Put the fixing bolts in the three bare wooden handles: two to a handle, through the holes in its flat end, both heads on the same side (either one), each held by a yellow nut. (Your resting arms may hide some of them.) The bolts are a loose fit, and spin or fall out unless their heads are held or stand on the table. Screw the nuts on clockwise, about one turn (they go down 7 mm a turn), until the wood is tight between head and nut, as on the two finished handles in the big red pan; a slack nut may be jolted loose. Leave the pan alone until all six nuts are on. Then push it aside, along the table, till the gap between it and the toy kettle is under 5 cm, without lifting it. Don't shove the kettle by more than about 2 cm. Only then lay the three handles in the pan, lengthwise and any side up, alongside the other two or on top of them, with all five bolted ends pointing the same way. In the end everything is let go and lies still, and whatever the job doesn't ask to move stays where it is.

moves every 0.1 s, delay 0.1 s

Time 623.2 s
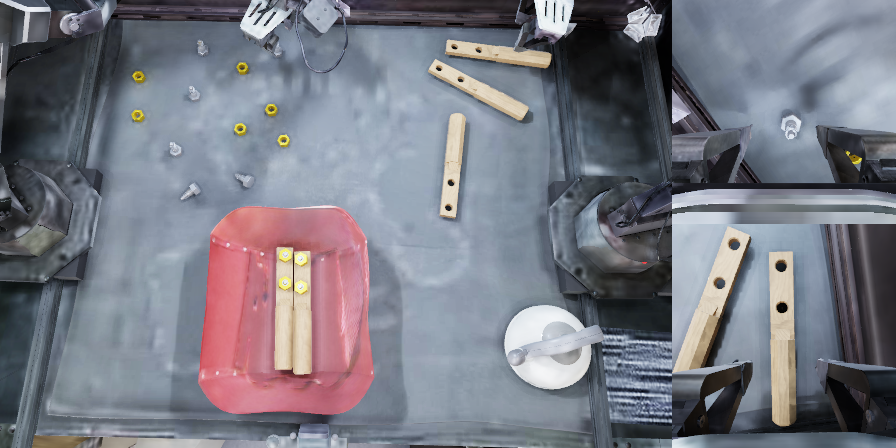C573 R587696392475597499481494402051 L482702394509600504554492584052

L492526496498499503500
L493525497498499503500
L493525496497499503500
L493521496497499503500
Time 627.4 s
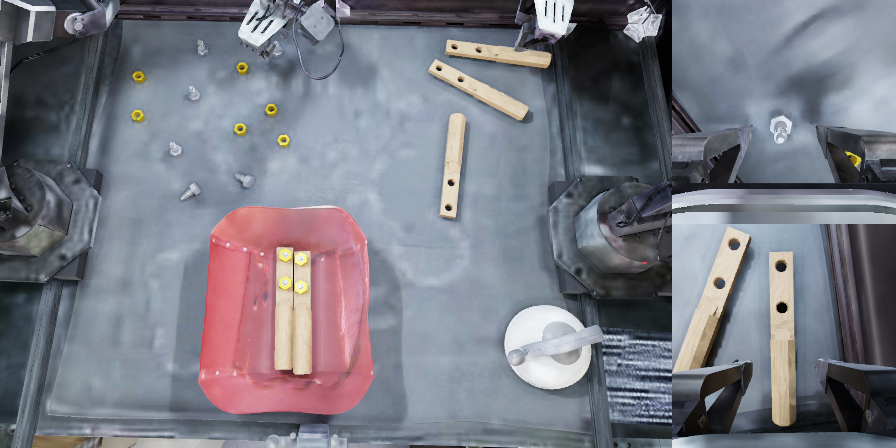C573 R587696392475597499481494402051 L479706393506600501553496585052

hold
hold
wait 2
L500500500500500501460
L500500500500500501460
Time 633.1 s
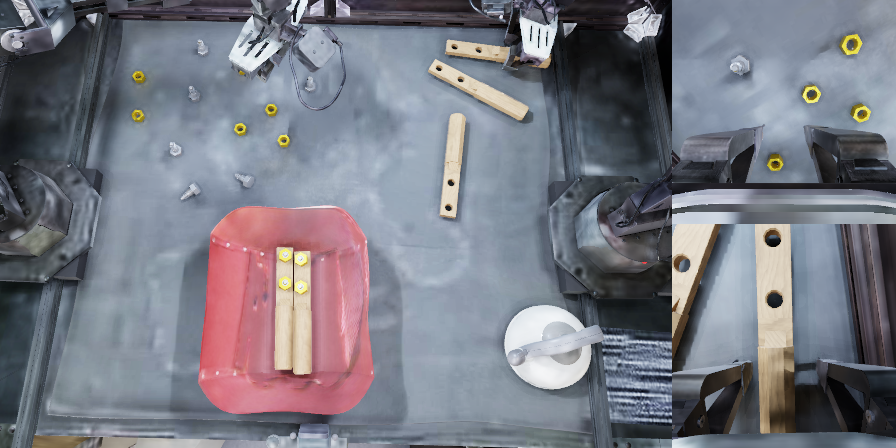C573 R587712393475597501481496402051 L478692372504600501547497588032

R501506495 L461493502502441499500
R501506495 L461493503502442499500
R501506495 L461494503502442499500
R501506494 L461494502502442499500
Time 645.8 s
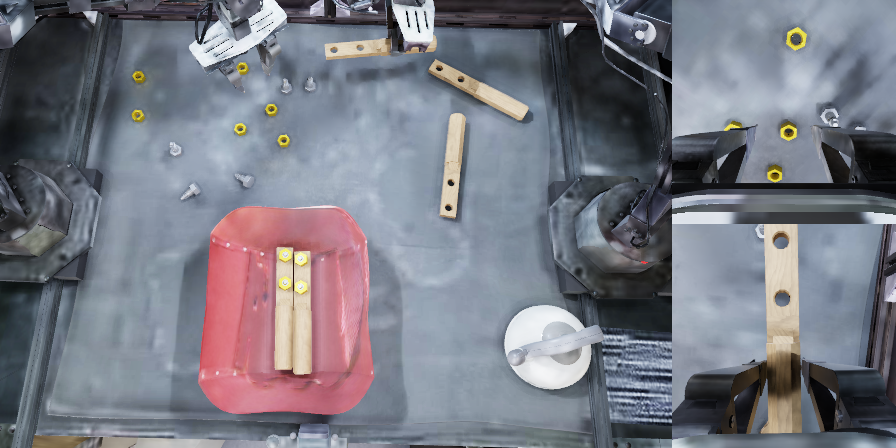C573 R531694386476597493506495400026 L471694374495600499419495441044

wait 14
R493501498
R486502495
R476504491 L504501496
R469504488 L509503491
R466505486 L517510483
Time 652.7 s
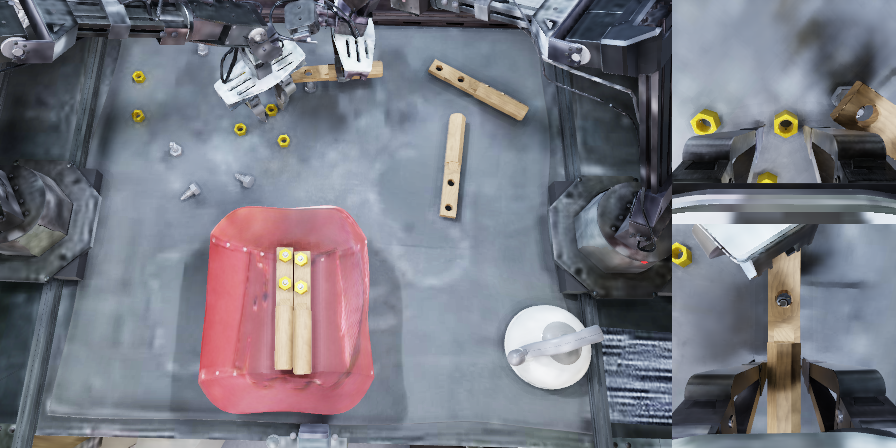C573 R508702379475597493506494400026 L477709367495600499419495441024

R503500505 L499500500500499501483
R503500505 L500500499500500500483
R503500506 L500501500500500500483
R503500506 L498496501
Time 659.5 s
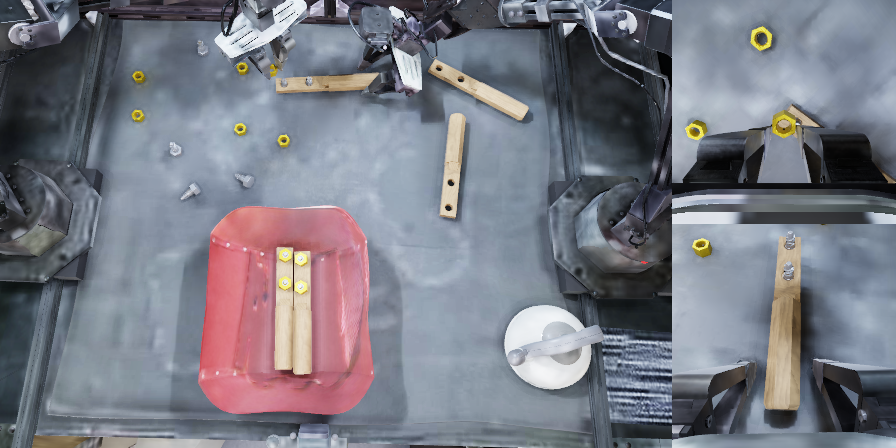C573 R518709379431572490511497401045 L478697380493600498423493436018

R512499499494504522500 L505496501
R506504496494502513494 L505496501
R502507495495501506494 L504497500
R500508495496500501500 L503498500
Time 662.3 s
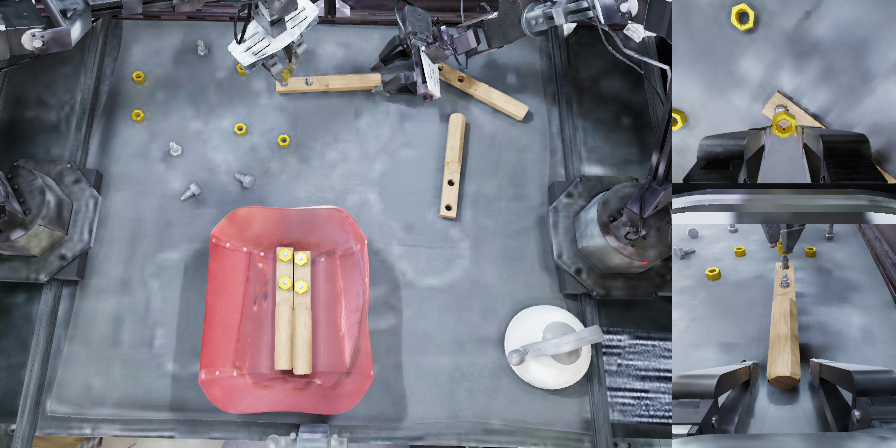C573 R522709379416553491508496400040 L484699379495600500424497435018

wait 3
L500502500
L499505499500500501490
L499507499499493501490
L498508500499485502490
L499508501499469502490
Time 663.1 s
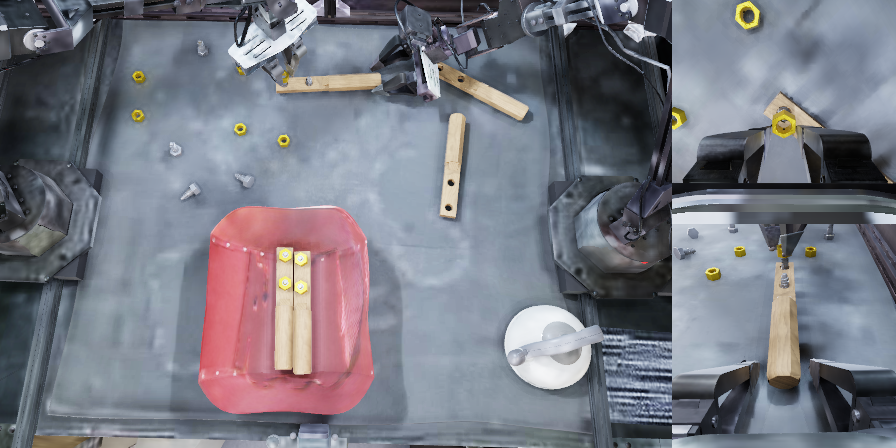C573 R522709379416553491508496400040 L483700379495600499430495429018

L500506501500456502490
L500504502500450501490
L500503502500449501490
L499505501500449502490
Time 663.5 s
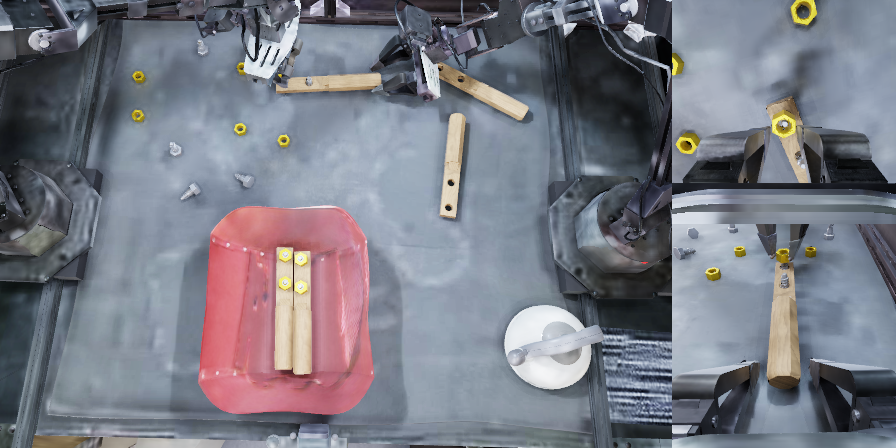C573 R522709379416553491508496400040 L481702379495600495484494401018

L499505501500448502490
L499505501500457502490
L499504501500465501490
L500502501500481501490
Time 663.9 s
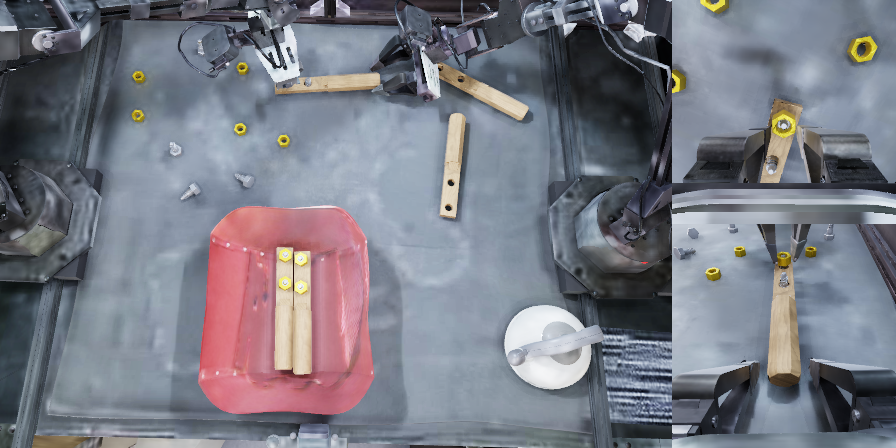C573 R522709379416553491508496400040 L480703378497600493536494407018

L500502500500493501490
L500502500
L500502500
L499502500
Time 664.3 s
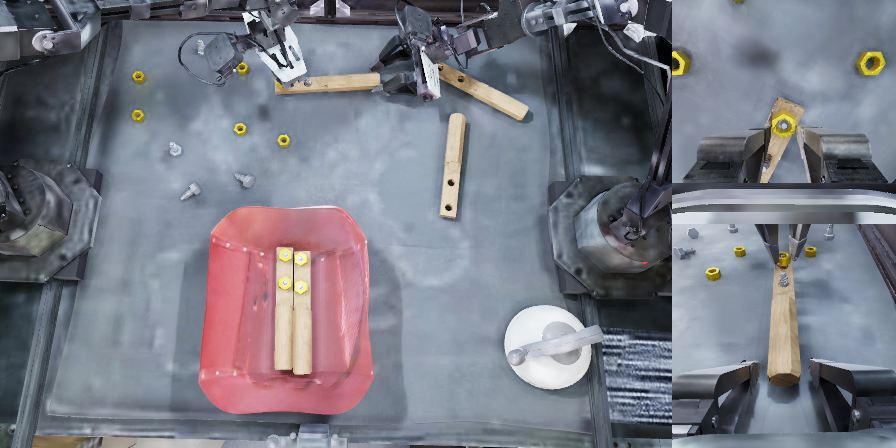C573 R522709379416553491508496400040 L480703378498600493547495412018

L500502500
L500502500
hold
hold
L500502499
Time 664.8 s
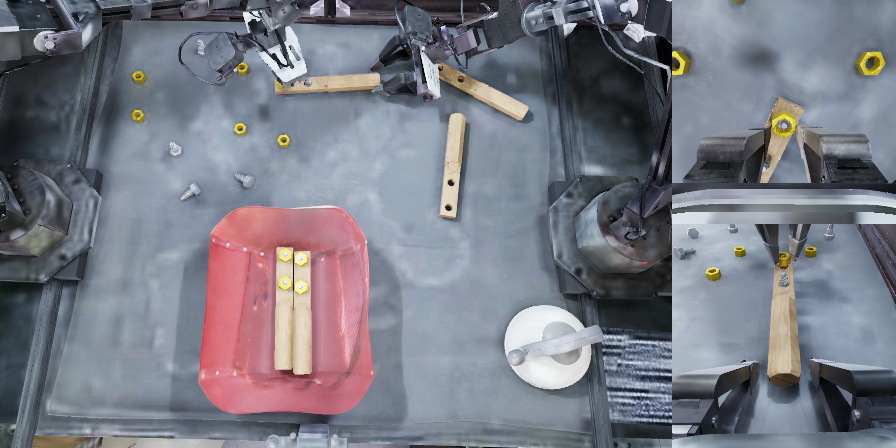C573 R522709379416553491508496400040 L480703378497600492547495412018

hold
L500502500
L500502500
L500502500
L500502500
L499502501
L500502500
L499503500500511500490
L499504499500522500490
L499505498500541500490
L498507497499554500490
L497507497500560501490
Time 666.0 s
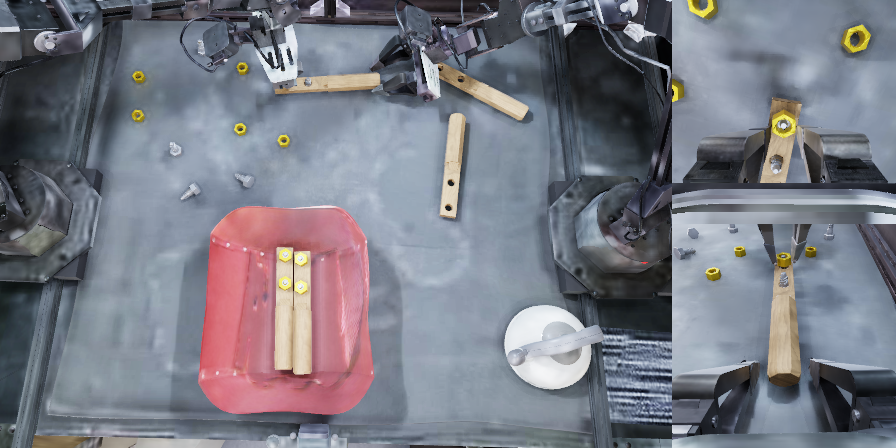C573 R522709379416553491508496400040 L481703379495600494512495401018

L496508497500561501490
L495508496499562501490
L494509495499562502490
L493509494499561502490
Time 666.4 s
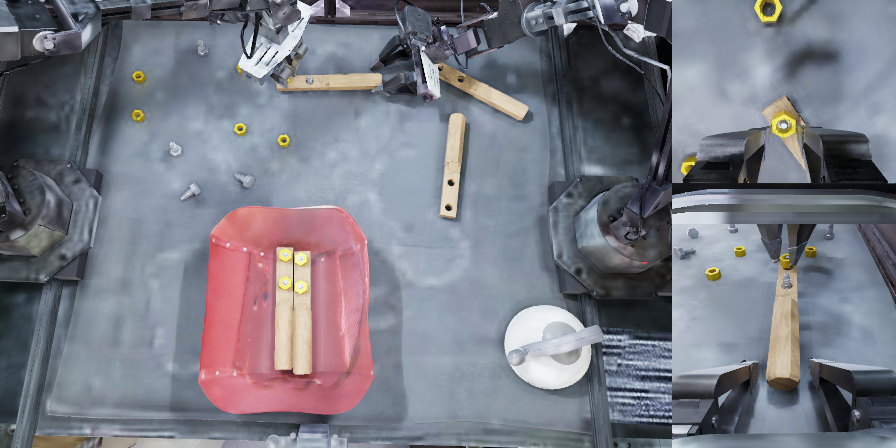C573 R522709379416553491508496400040 L483703380494600501438497422018

L492509494499561502490
L491509495499561503490
L491509496500561503490
L492510496499562502490
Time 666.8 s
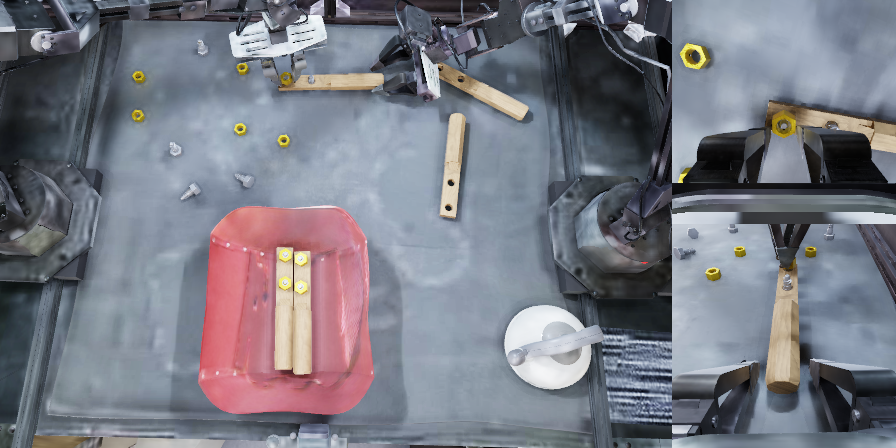C573 R522709379416553491508496400040 L485703380497600507401498489018

L492510496499562502490
L492509496499561502490
L492510496499561503490
L491510497499561503490
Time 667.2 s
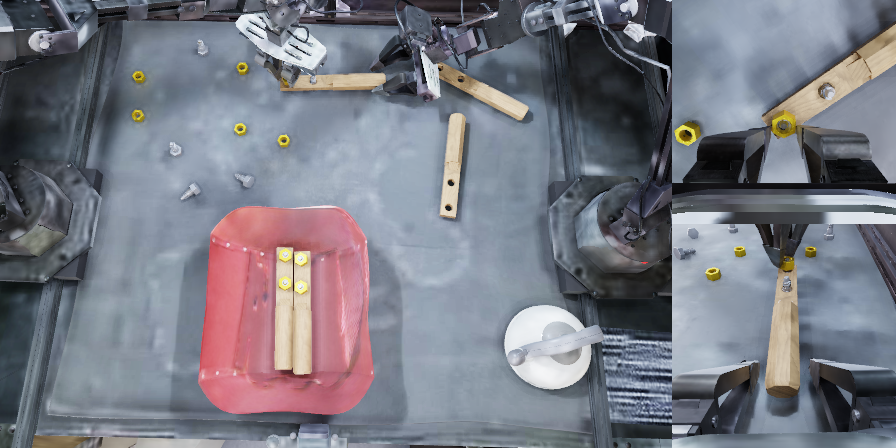C573 R522709379416553491508496400040 L486703378504599510423497564018

L491510497499561503490
L492510498499561503490
L492510499499560503490
L492510500499560502490
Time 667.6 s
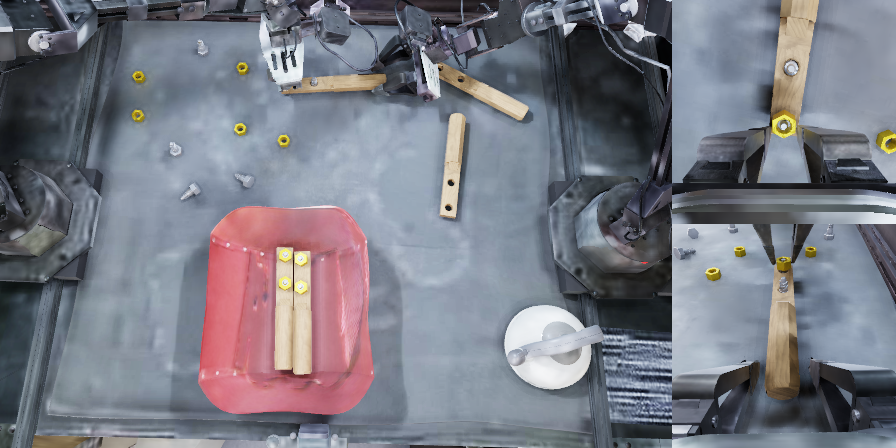C573 R522709379416553491508496400040 L486703375509599507493494600018

L493510501499560502490
L493510501499560502490
L493510500498560503490
L494509500498560503490
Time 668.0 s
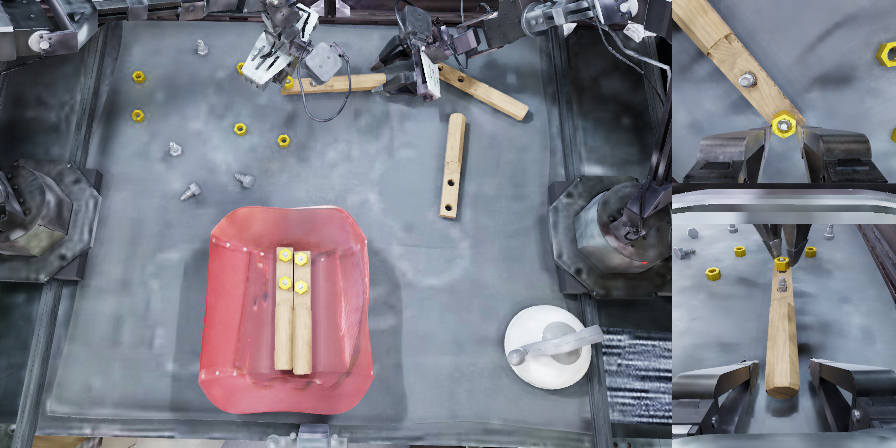C573 R522709379416553491508496400040 L484703374511599501566492574018

L494509500498560502490
L495509500498560502490
L495509500499560502490
L494509500499559503490
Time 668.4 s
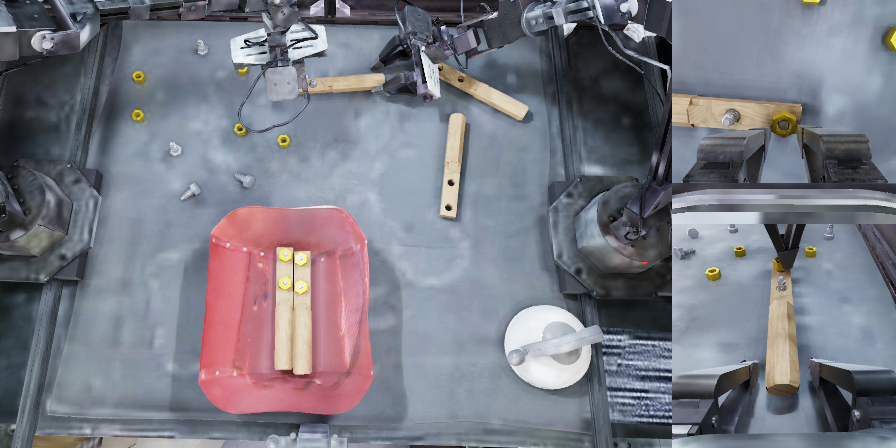C573 R522709379416553491508496400040 L482703375508600495600492504018

L494508499499560503490
L494508499499549503490
L494509500499538502490
L494508499499520502490
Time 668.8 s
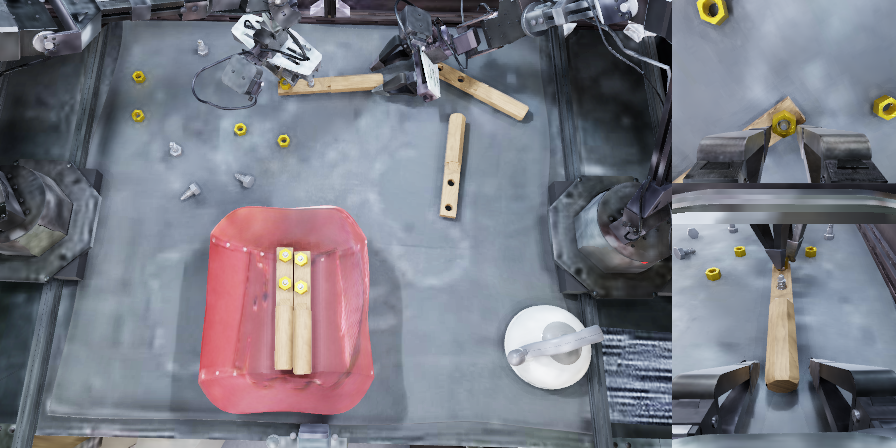C573 R522709379416553491508496400040 L481704376503600493579493439018

L494508500499508502490
L494509500498502502490
L494509500
L494508499
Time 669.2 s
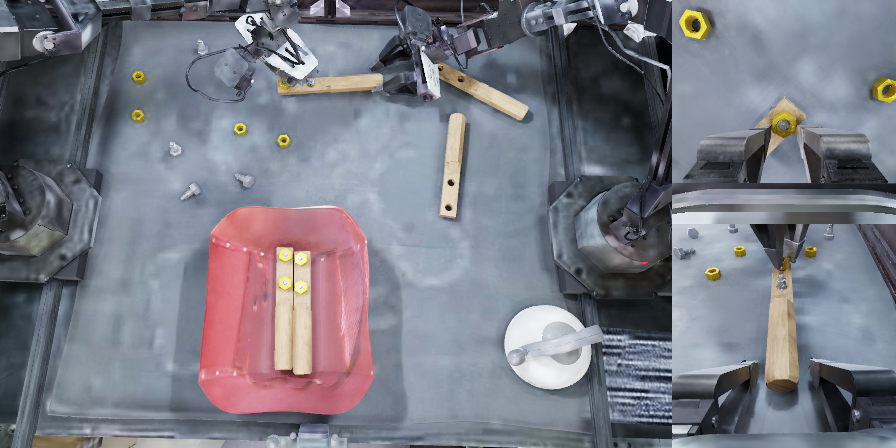C573 R522709379416553491508496400040 L481704377502600493571493430018

L494508500
L494508500
L494509500
L493508500
L494508500
L494508500
L494508500
L494508500
L495506500499499502490
L495504500
L496502500499498502490
L498499500499497502490
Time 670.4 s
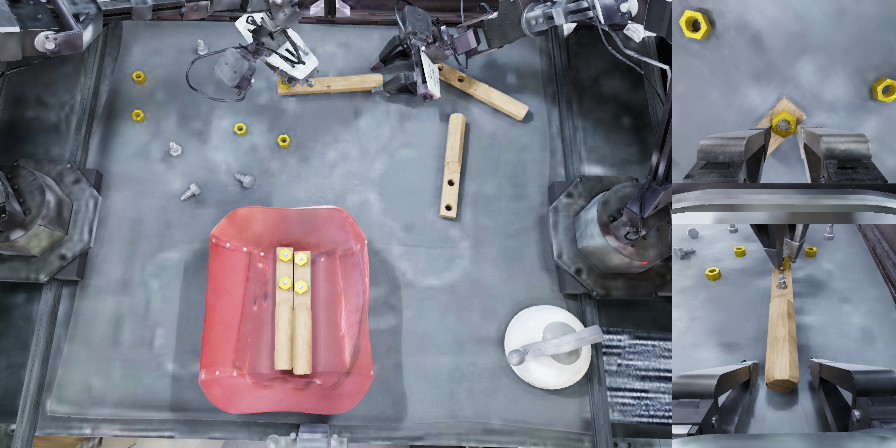C573 R522709379416553491508496400040 L481704377501600492572494430018

L497501500499498502490
L498500500
hold
L498500500
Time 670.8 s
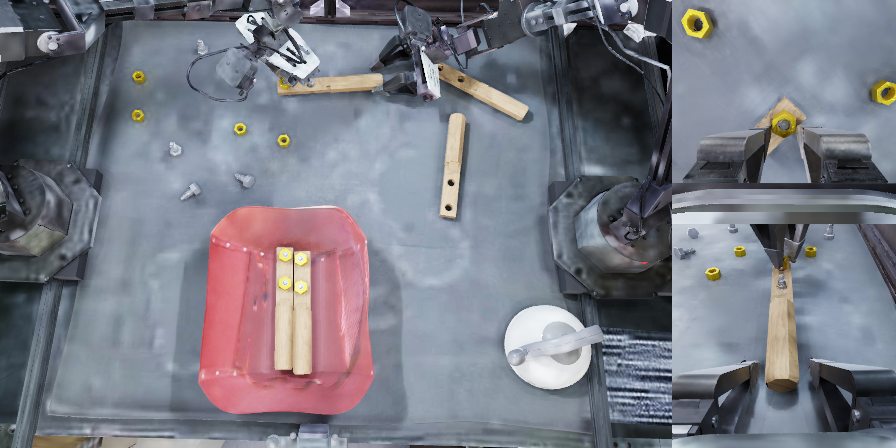C573 R522709379416553491508496400040 L481704377500600492573494432018

L498500500500500500518
L498501500499500500518
L498500500500500500515
hold
L499498501
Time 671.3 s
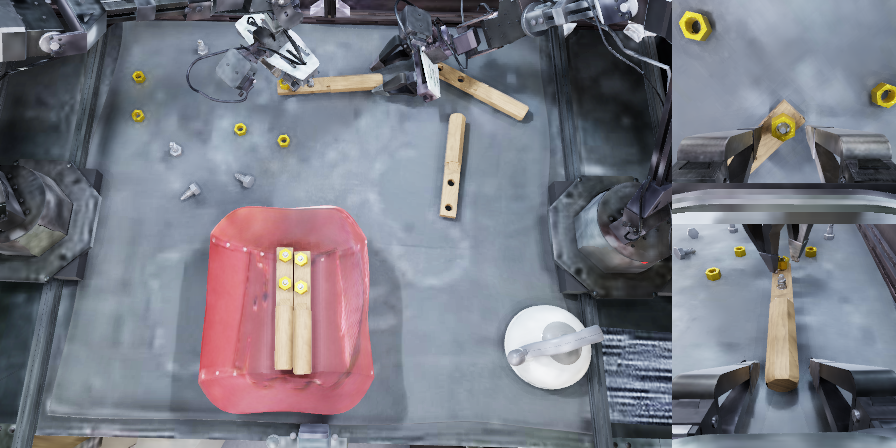C573 R522709379416553491508496400040 L480704376499600491573495432035

L501497501
L501496502
L501497502
L501497502
L500496501500490499500
L500496501500482499500
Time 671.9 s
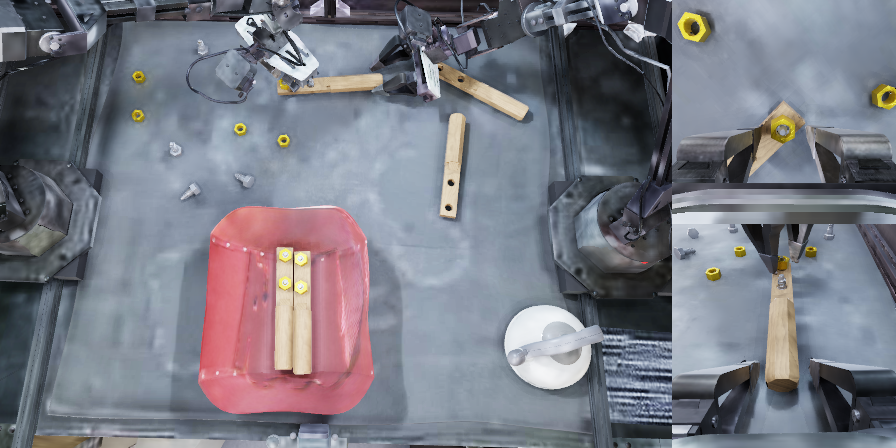C573 R522709379416553491508496400040 L480705376499600491574495433035

L499496501500466500500
L499496500500454500500
L499496499500447500500
L500495499500446499500
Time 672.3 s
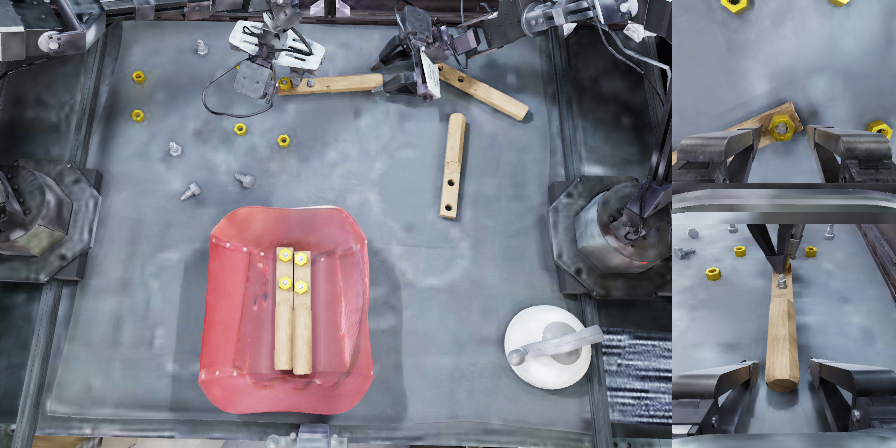C573 R522709379416553491508496400040 L480704375503600492596495473035

L500496499500446499500
L500497500500446499500
L500498500500446499500
L500498500501446499500
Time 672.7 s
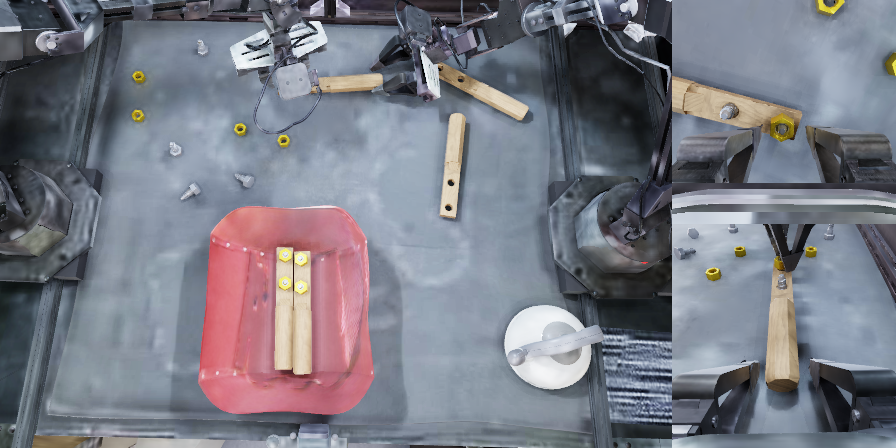C573 R522709379416553491508496400040 L482704374507600495591496541035

L501498500501446499500
L501498500501446499500
L501498500500458499500
L502498500500469499500
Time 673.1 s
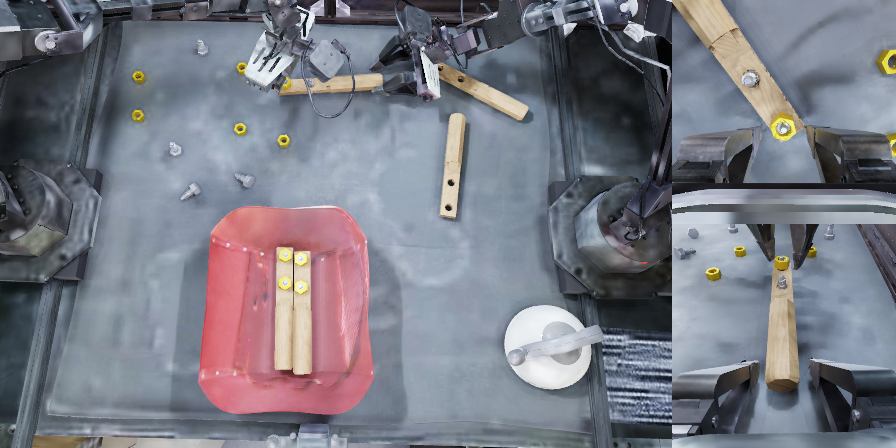C573 R522709379416553491508496400040 L483704374508600501545496589035

L501498500500484499500
L501498501501493499500
L502497501
L502497501
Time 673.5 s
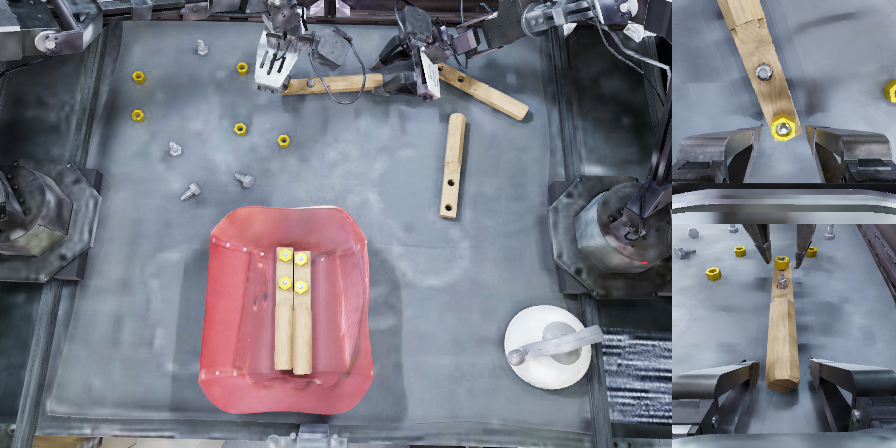C573 R522709379416553491508496400040 L484705374507600502526496596035

L502497501500500499465
L502497501500500499465
L502497501500500499479
L501497501500500499483
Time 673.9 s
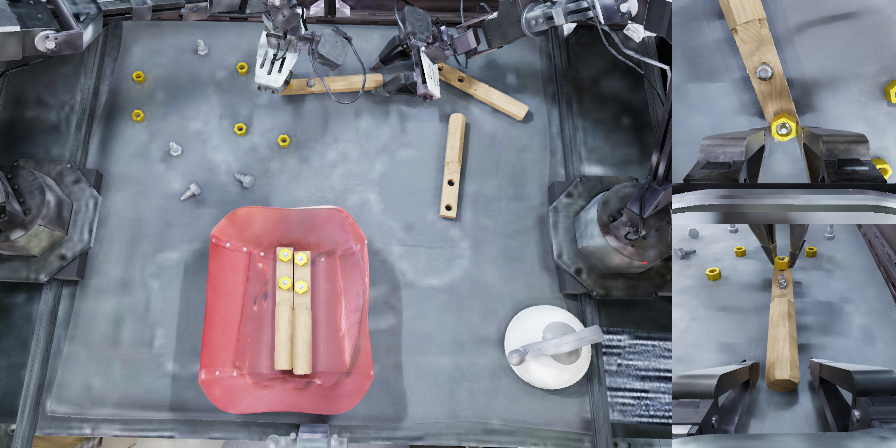C573 R522709379416553491508496400040 L484705374507600502525496597018

L501497501501500499483
L501498501500500499483
hold
hold
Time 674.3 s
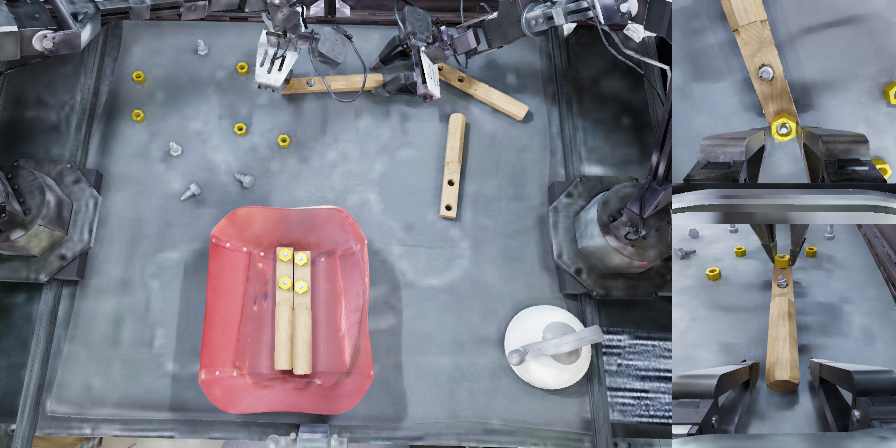C573 R522709379416553491508496400040 L484704374508600503525495597018

L499504500500507500490
L498508499500515500490
L498508498500532501490
L498507498500546501490
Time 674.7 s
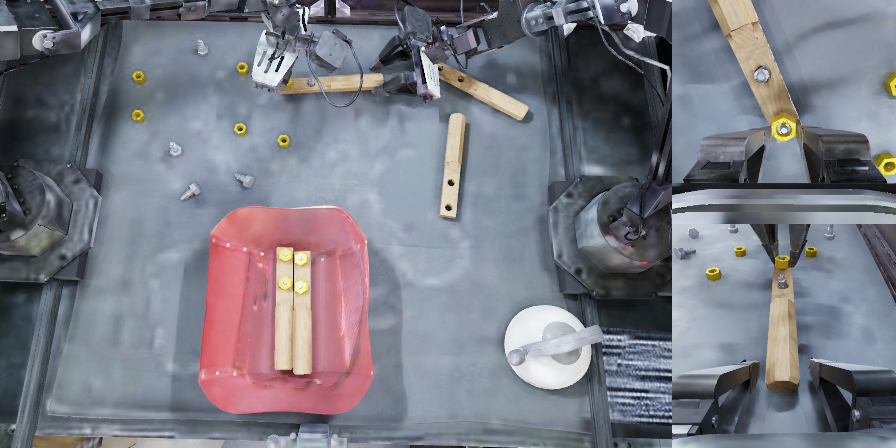C573 R522709379416553491508496400040 L484704374510600502539494592018

L498507498500552501490
L498507497499554502490
L498507497499543502490
L498507496499532502490
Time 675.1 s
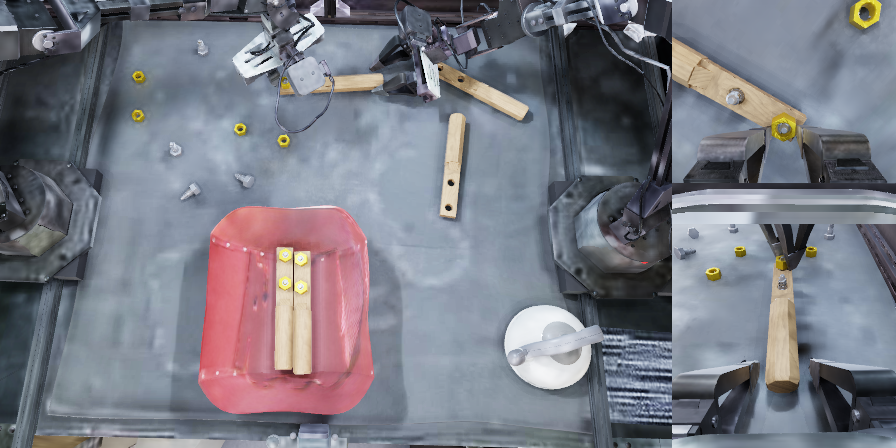C573 R522709379416553491508496400040 L482705374509600498586493550018

L498507497499516501490
L498507497499506501490
L498506497
L498506496
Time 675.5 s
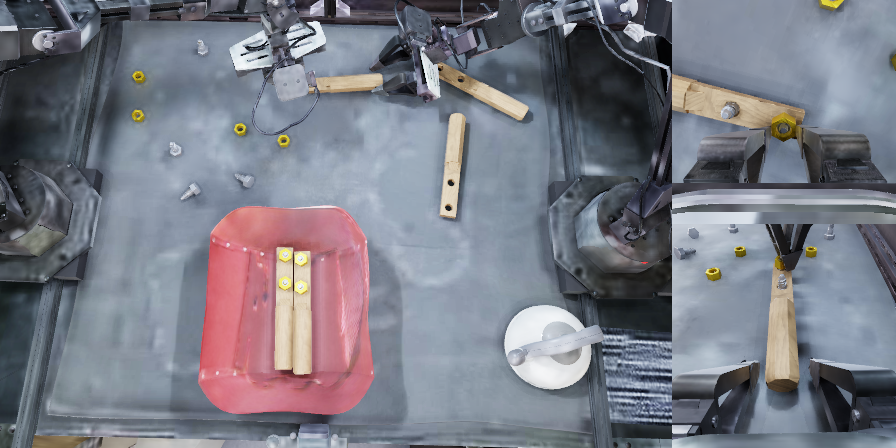C573 R522709379416553491508496400040 L482705375509600496595493532018

L498506496
L498506496
L499505497
L499505498
L498505498
L498505498
L499504498
L499504498
L500504498
L500504498
L499504498
L499504498
L499504498
L499504498
L499504498
L499504498
L499504498
L499504498499509501490
L499504498499518501490
L500504499499533501490
L500504498500545501490
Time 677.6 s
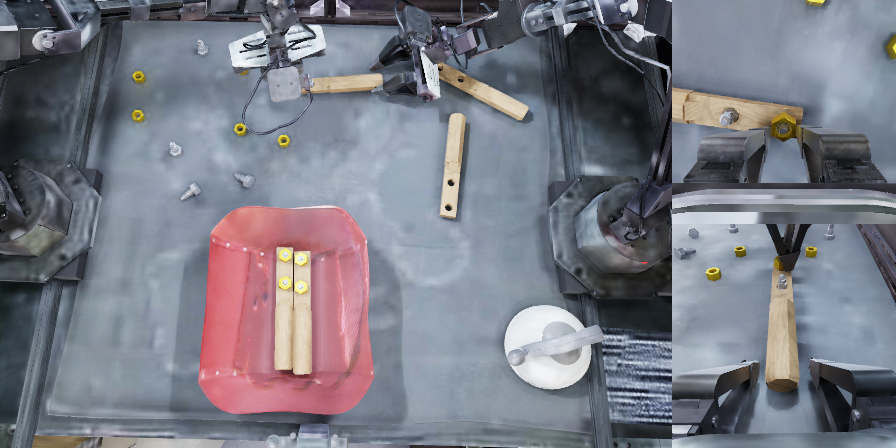C573 R522709379416553491508496400040 L481705375508600495599493515018

L499504497499551502490
L498504498500553502490
L498504499500543502490
L498504499500532502490
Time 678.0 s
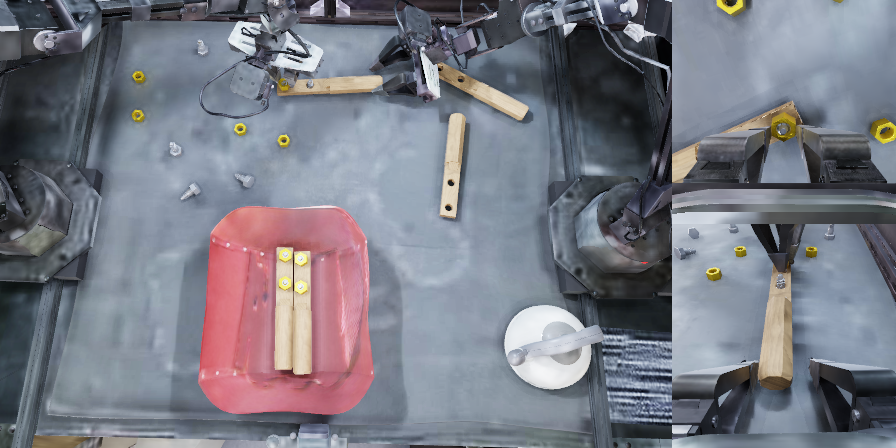C573 R522709379416553491508496400040 L480705376504600492589492455018

L498504499500516502490
L497504499500507502490
L497504499500502502490
L497504499
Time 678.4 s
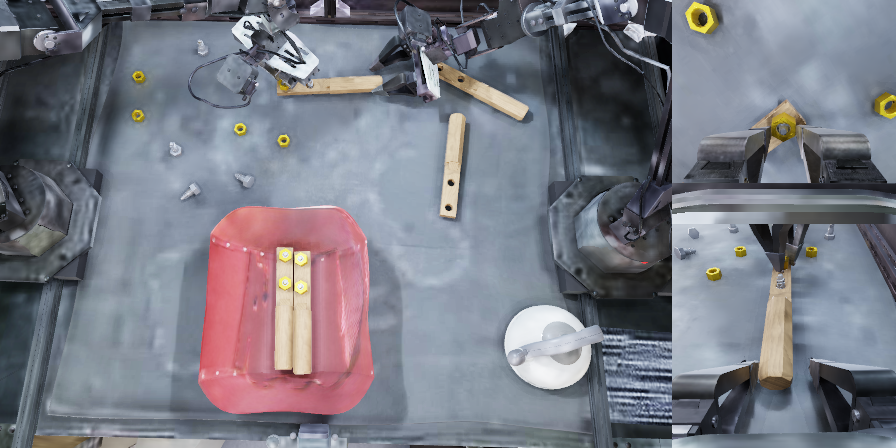C573 R522709379416553491508496400040 L480705376503600491578493438018

L498503500
L498503500
L498503500
L497504499
L497504499
L498503500
L498503500
L498503499
L497504499
L497504499
L498501500
L499498500500499502490
L499497500
L500495500500498502490
L501495500
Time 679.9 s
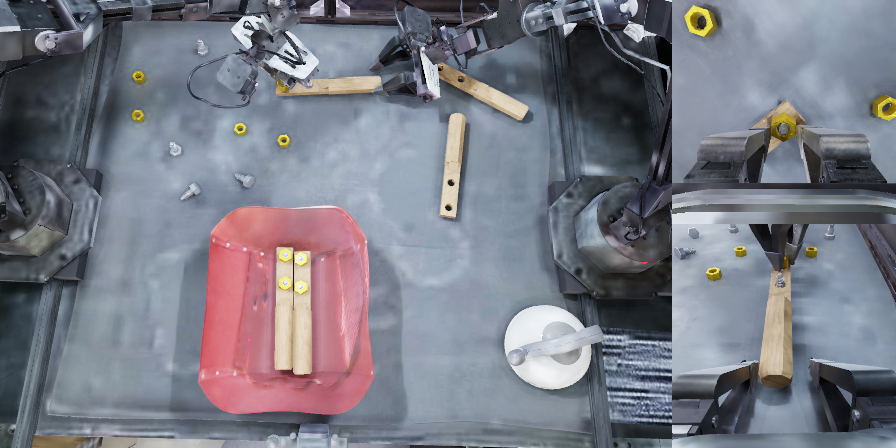C573 R522709379416553491508496400040 L480705376501600491579493438018

L502495502
L503495502
L503495502
L503495503501500499518
L502496502501500500518
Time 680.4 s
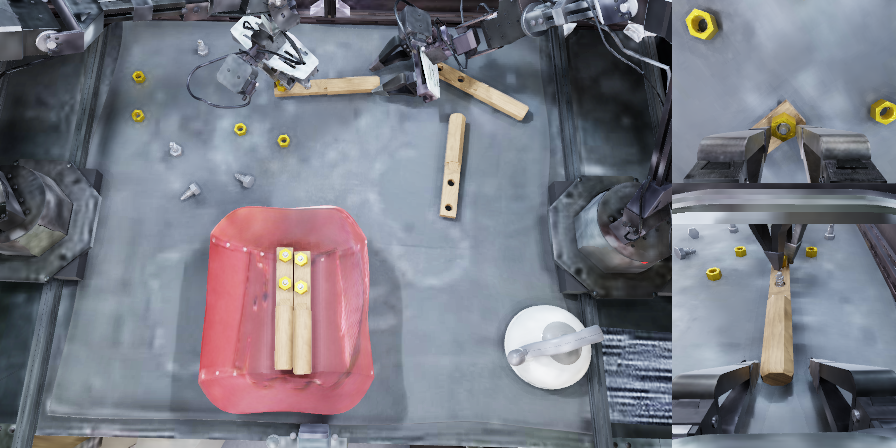C573 R522709379416553491508496400040 L479705375500600490579494439019

L503496502501500499515
L503496502
L503496502
L502496502
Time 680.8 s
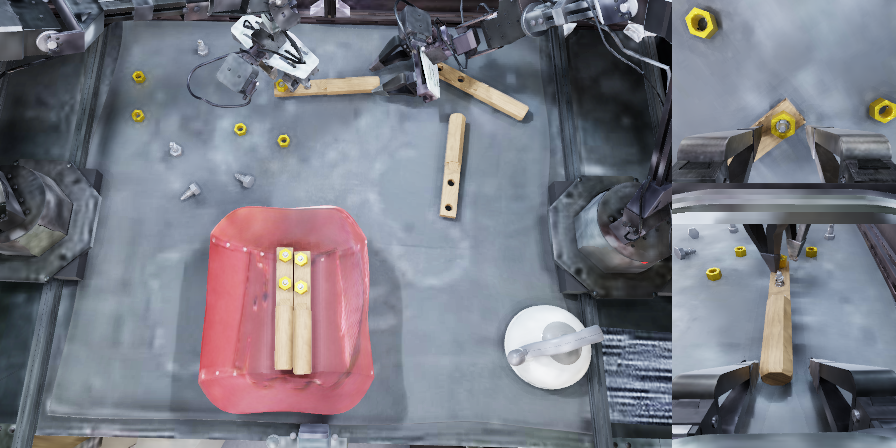C573 R522709379416553491508496400040 L479705376500600490579494439034

L502497501
L501498500
L501498500
L500498500500491500500
L500498500500482500500
L499497500500466500500
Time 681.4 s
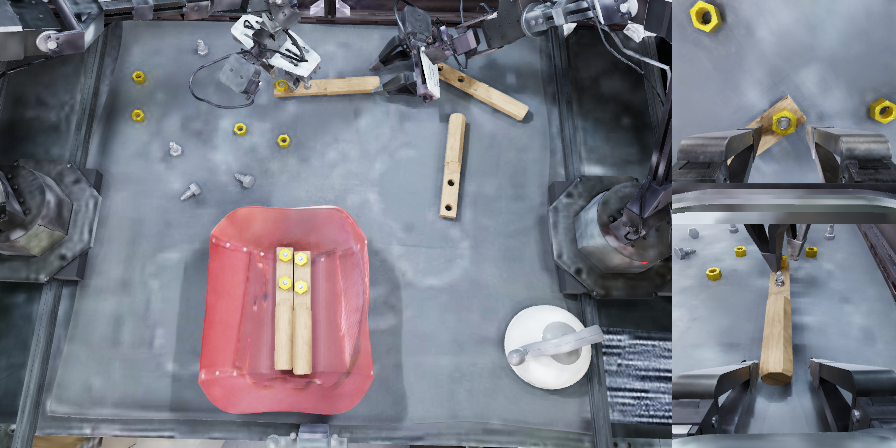C573 R522709379416553491508496400040 L480704376501600491583494445034

L500497500500454500500
L500496500501448500500
L500496500501447499500
L501496501501447499500
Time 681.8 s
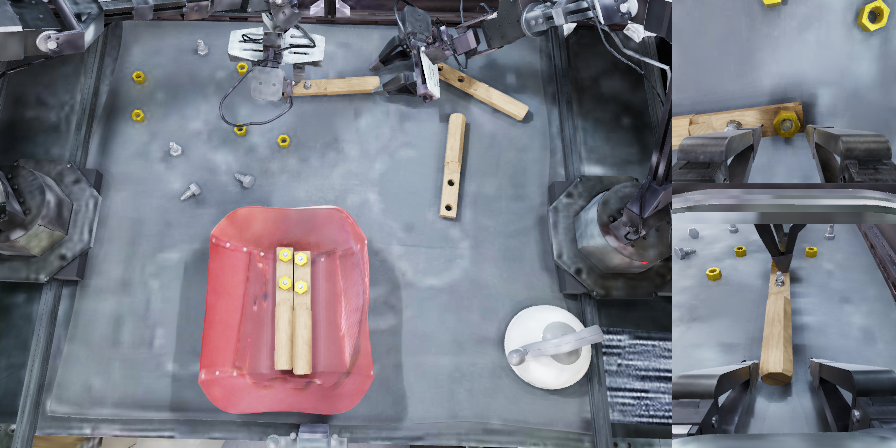C573 R522709379416553491508496400040 L480704374505600493600496501034

L500496500500447499500
L500497499500447499500
L500498499500447499500
L500498499500447499500
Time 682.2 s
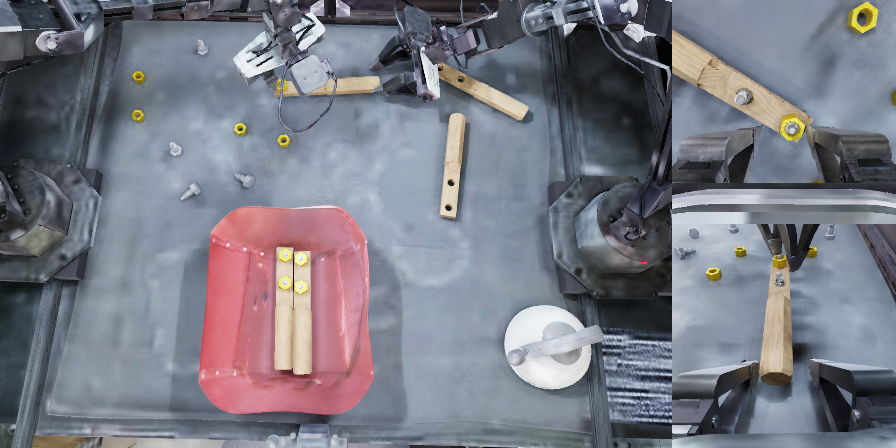C573 R522709379416553491508496400040 L482704374508600498576496565034

L499499499500447499500
L499499499500458500500
L498499499501469500500
L498498500501484500500
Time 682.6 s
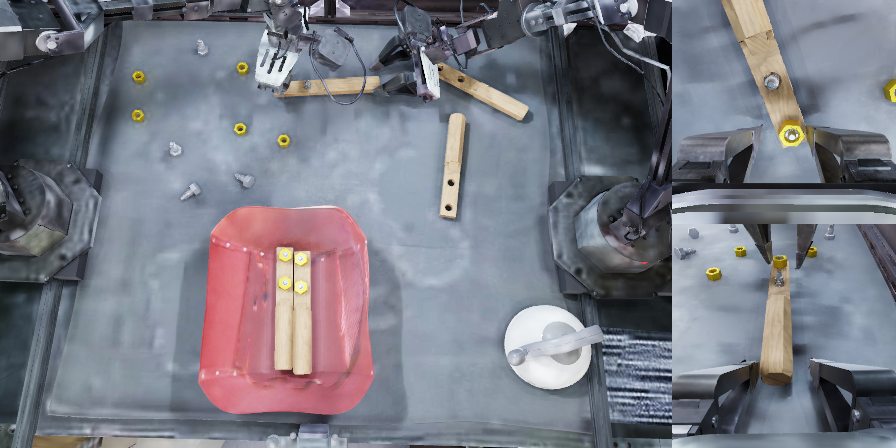C573 R522709379416553491508496400040 L484704374508600502525496597034

L498498500501494500500
L498498500
L499498499
L499498499500500499466
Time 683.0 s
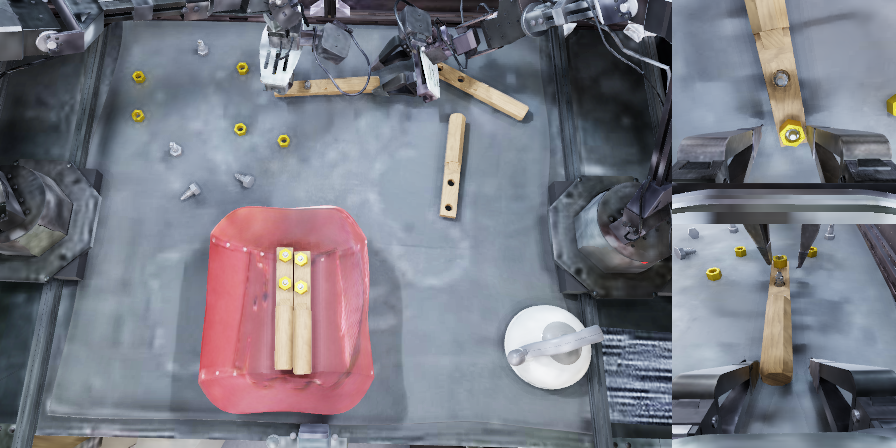C573 R522709379416553491508496400040 L484704375507600504515495599034

L499498499500500499466
L499497500500500499479
L500498500500500500483
L500499500500500500484
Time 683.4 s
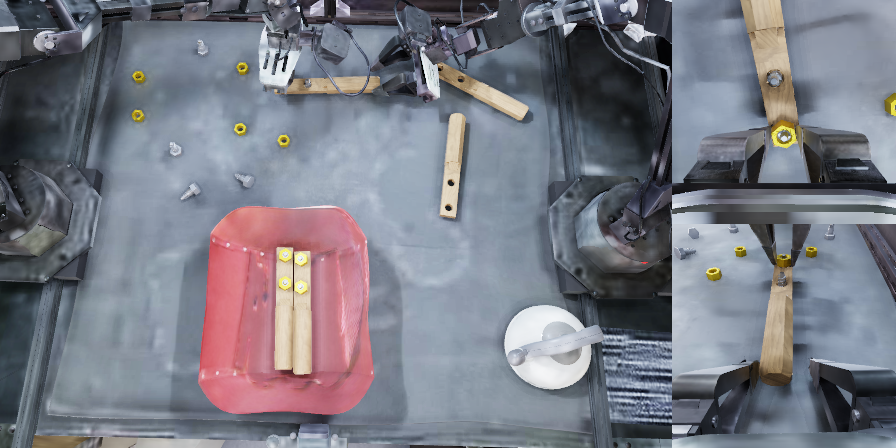C573 R522709379416553491508496400040 L484704374508600504515495599018

L500499500500500500484
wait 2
L499505500500509500490
L498509499500517500490
L498508499500534500490
L498506499500549501490
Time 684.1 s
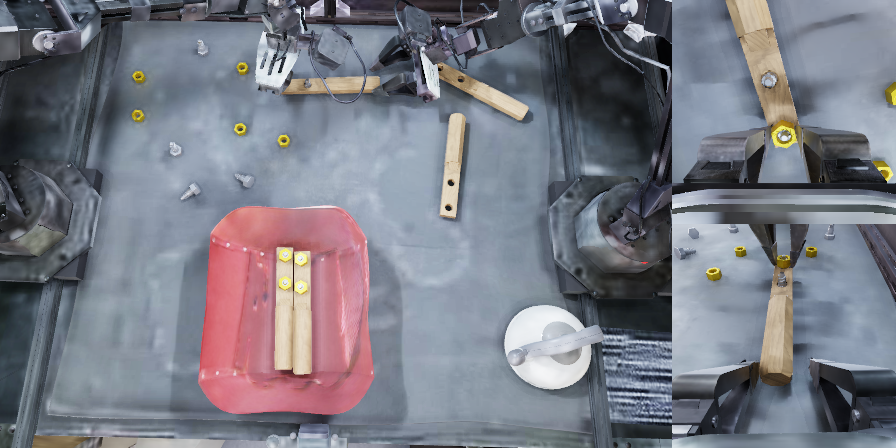C573 R522709379416553491508496400040 L484705374509600503531494595018

L498506499499545501490
L499506498499535501490
L499506498499518501490
L498506498499507501490
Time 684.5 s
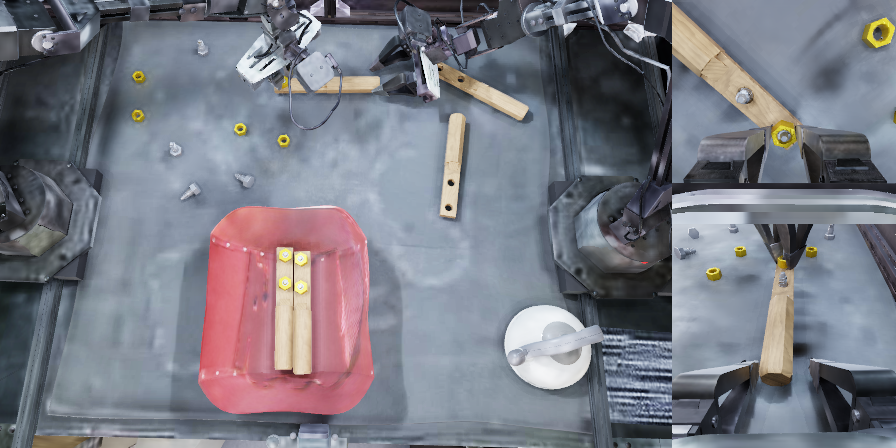C573 R522709379416553491508496400040 L483705374510600499573493568018

L498506498
L498506499
L498506498
L498506498
L498506498
L498505498
L498505498
L499505499
L499505499
L499504499
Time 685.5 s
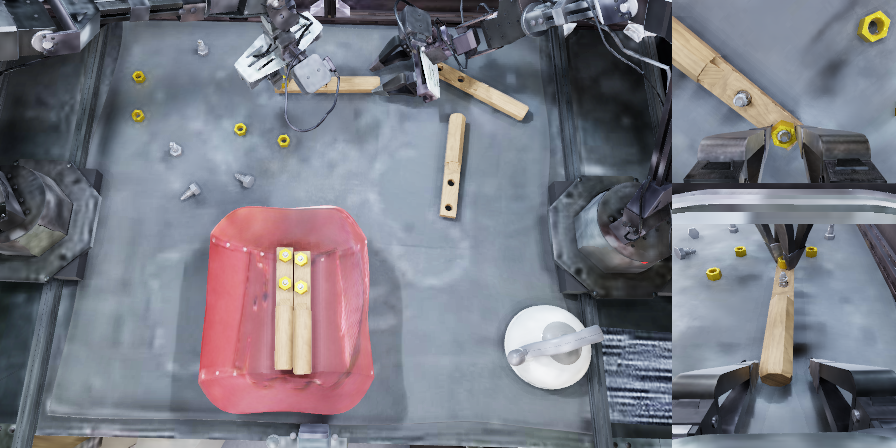C573 R522709379416553491508496400040 L483705374510600499576493565018

L499504499
L499504500
L499504499
L499504499
L499504499
L499505499
L499504499
L499504499
L499504499
L499504499
L499504499
L499504499499509501490
L499504500499519501490
L499505499499535501490
L499505499499547501490
L499505499499542501490
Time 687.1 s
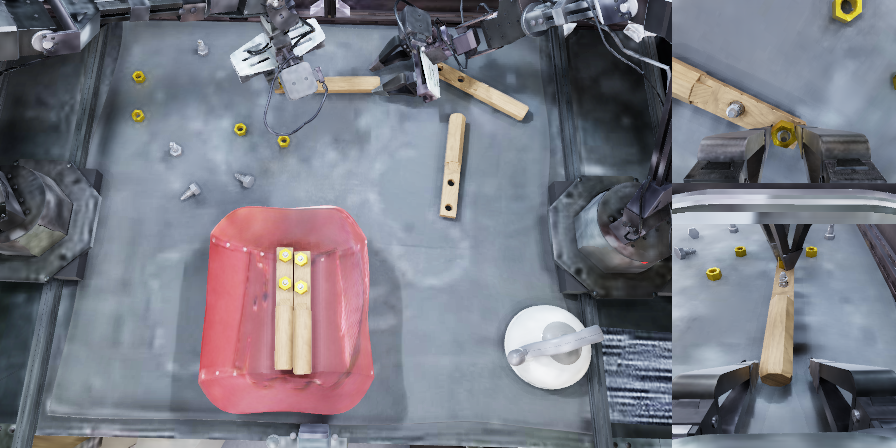C573 R522709379416553491508496400040 L481705374509600496593493537018

L499505500500532501490
L500504500500517501490
L500505500500507501490
L500504500
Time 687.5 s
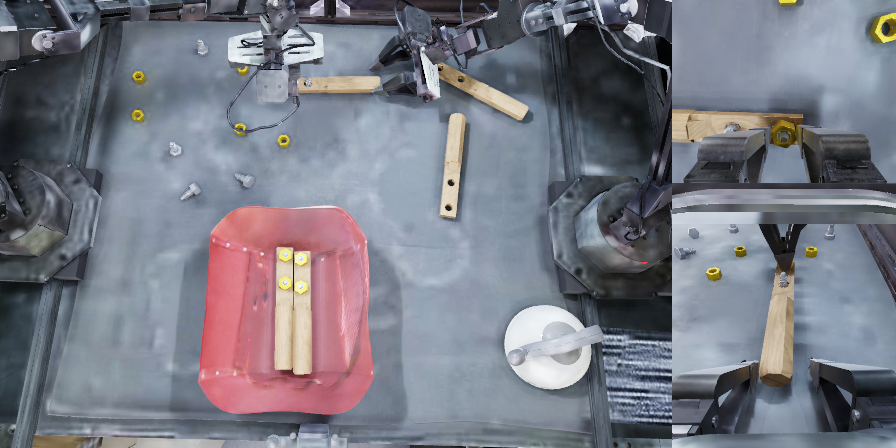C573 R522709379416553491508496400040 L480705374507600493600493503018

L500504500
L500504500
L500504500
L500504500
L500504500
L499505500
L500504500
L500504500
L500504500
L500504500
L500504500500510501490
L500504500500520501490
L500504500500536501490
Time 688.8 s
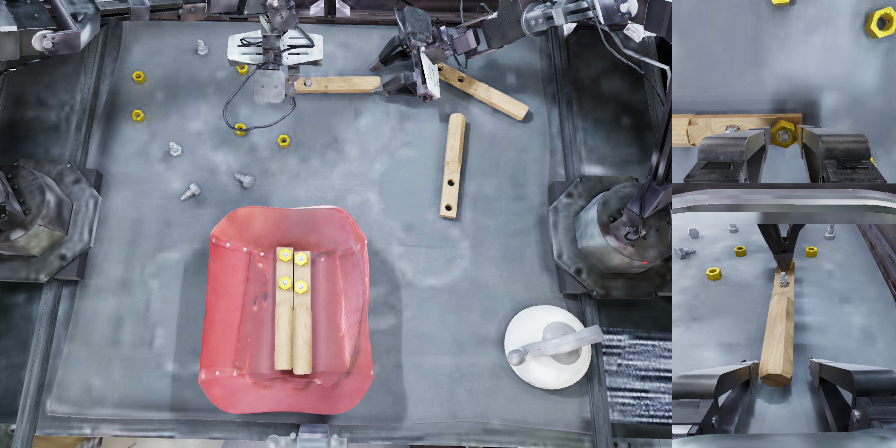C573 R522709379416553491508496400040 L480705374506600493600494495018

L501504500500548501490
L501504500500543501490
L502504500500533500490
L502504500500518500490
